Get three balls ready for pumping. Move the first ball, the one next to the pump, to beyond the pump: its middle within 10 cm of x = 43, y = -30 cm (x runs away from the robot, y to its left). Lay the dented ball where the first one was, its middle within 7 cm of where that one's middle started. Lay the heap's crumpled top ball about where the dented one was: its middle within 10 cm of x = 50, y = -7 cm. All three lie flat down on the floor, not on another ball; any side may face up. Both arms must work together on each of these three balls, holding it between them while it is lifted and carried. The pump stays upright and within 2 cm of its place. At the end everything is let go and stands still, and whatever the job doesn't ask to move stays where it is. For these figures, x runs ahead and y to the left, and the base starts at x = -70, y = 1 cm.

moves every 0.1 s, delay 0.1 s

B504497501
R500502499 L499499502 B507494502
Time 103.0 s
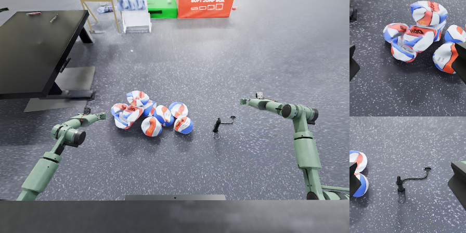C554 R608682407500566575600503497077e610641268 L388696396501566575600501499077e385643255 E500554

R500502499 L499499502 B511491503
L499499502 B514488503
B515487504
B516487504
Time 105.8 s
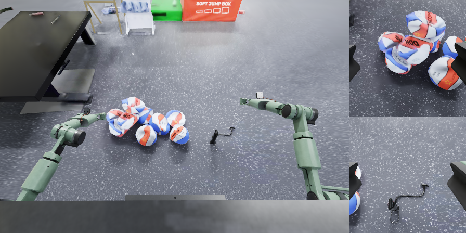C554 R608682407500566575600503497076e610641267 L388696396500566575600501499077e384643255 E500554

B515487504
B515487504
B515487504
B515486504
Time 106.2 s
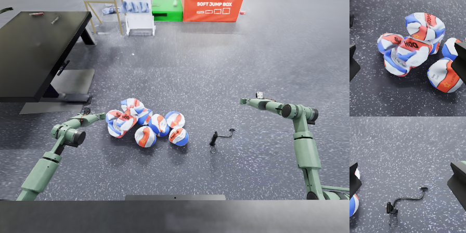C554 R608682407500566575600503497076e610641267 L388696396500566575600501499077e384643255 E500554

B515486505
B515486505
B516487504
B516487504
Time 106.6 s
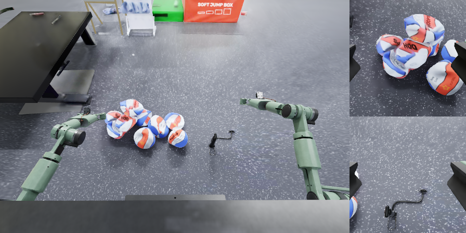C554 R608682407500566575600503497076e610641267 L388696396500566575600501499077e384643255 E500554

B516487504
B515487504
B515487505
B515487505
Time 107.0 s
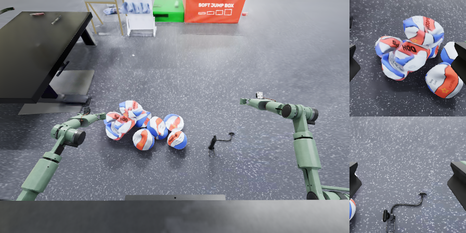C554 R608682407500566575600503497076e610641267 L388696396500566575600501499077e384643255 E500554

B515487504
B515487504
B515487504
B516487504
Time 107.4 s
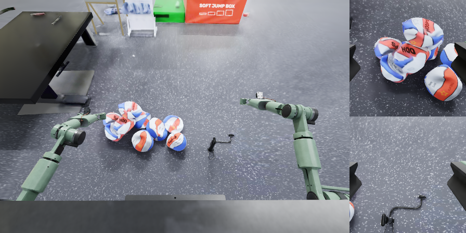C554 R608682407500566575600503497076e610641267 L388696396500566575600501499077e384643255 E500554

B516487505
B516487505
B515486504
B515486504
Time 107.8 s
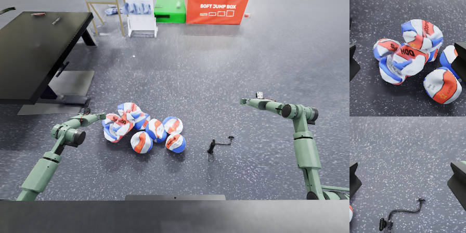C554 R608682407500566575600503497076e610641267 L388696396500566575600501499077e384643255 E500554

B515486504
B515487505
B516487504
B515487504
